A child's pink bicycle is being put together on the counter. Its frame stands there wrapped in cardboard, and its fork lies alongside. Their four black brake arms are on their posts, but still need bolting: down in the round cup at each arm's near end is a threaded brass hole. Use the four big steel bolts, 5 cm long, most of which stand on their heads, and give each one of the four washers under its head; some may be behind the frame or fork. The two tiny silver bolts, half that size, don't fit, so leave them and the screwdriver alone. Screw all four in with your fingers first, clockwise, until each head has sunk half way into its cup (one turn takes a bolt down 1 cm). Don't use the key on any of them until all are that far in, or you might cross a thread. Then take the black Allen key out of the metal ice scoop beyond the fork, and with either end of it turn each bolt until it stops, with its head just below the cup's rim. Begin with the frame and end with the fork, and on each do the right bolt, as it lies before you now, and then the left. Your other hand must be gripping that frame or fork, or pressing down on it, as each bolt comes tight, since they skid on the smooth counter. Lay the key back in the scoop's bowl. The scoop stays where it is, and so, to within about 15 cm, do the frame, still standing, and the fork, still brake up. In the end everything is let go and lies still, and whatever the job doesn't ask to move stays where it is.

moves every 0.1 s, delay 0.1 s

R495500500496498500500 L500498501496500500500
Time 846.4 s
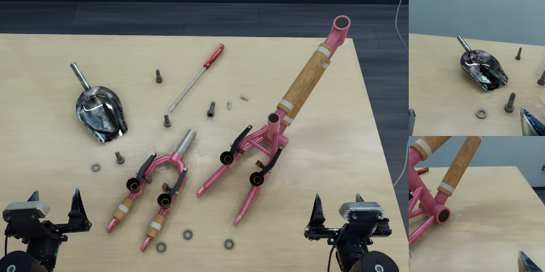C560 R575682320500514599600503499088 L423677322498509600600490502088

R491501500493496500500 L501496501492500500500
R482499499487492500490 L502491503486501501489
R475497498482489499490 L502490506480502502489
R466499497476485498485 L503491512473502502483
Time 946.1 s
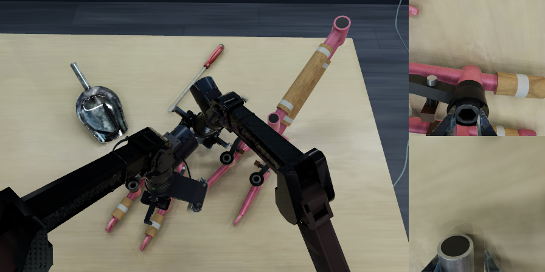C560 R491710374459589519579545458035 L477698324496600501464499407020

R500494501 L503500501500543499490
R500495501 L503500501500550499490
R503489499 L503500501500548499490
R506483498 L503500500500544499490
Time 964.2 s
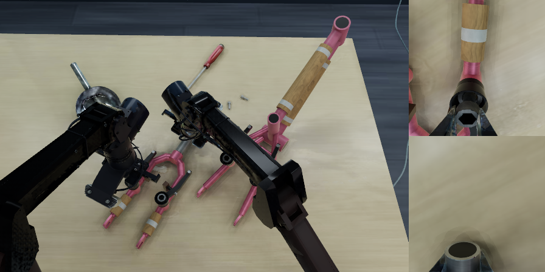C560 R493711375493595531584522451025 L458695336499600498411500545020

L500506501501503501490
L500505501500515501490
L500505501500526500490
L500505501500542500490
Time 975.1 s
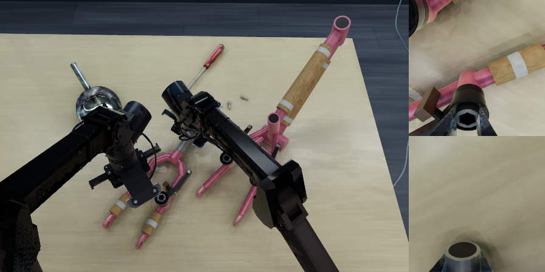C560 R493711375493595531584522451025 L458698336498600498414497450020

L500500499500502499514
L500500499500501499505
hold
hold
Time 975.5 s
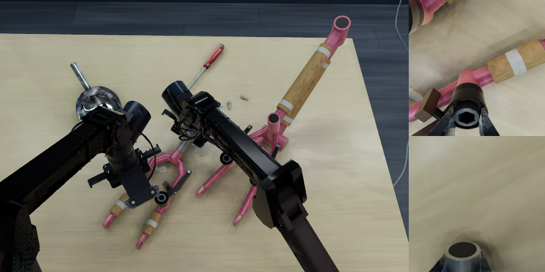C560 R493711375493595531584522451025 L458698336498600499413498451023

hold
hold
R500500500500500500514
R500500500500500500511
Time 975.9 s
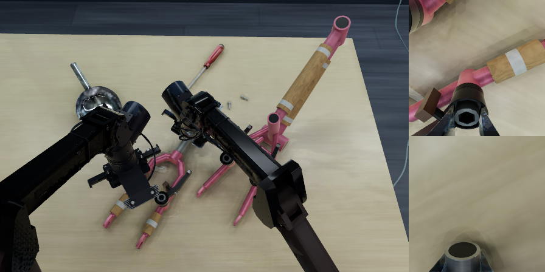C560 R493711375493595531584522451026 L458698336499600499413498451023

R500500500500500499508
R502500501
R504500500
R504501500
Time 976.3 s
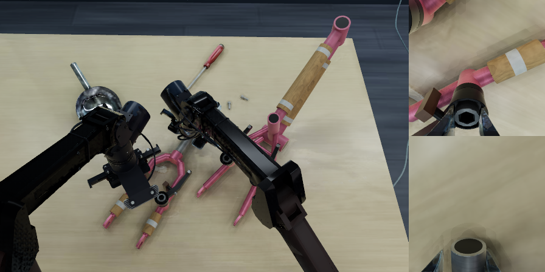C560 R492711375492595531584523451034 L458698336499600499413498451023

R503501500 L501492500
R502500500 L501484500
L495476512499499499510
L484472524500497501510
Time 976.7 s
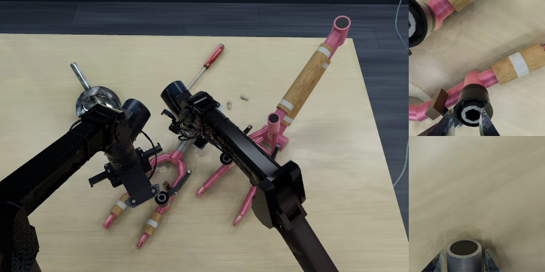C560 R492711375493595531584522450034 L461693337505600497412503452027

R501494499 L468487542499495501500
R501489497 L461502554498494499500
R501482494 L458511561501495496500
R501476493 L459509560503497495500
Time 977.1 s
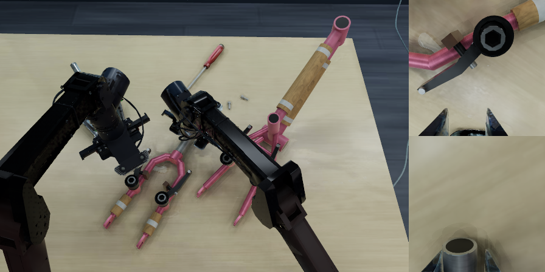C560 R493710374495595529585520450034 L451693357513599497417509445032

R500470493 L460507561507498493495
R501471493 L460509560509499493495
R502476493 L462508553511501494500
R502478494 L465507547511501496500
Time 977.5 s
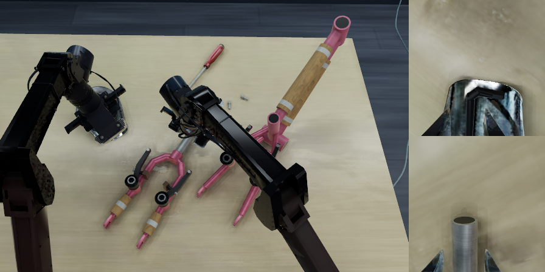C560 R493701372494595530585520451034 L438697379528596508421528445028

R501485497 L473504534509501498500
R500490498 L479503523507501500500
R499493499 L485501510504500502500
R499494500 L489499504502499504500
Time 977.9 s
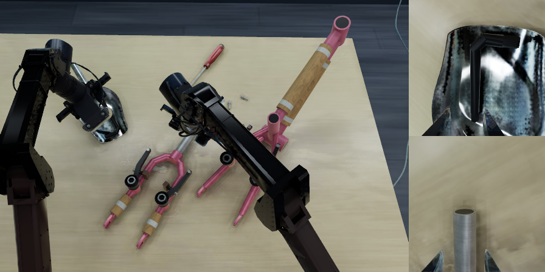C560 R494699371494595530585520451034 L433699389535592516422538450028

R499494500 L490498501500499505500
R500494501 L490497500500499505500
R500495501 L490499498499498505500
R500497500 L490501498499498505500
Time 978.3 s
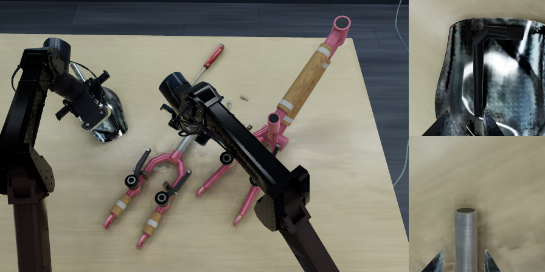C560 R493698371494595530585521451034 L433699390535592517422538450028

L490499499500498505500
L493498500500499503500
L496497501
L498498501
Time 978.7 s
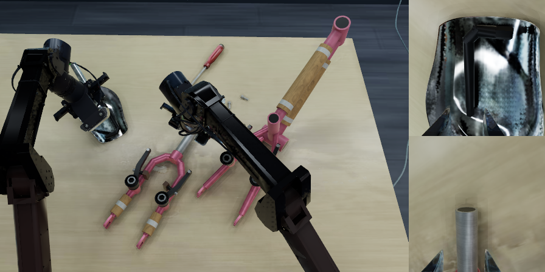C560 R494697371494595531584521451034 L431698390531593517421536450028

L499502499
L500502499
hold
hold
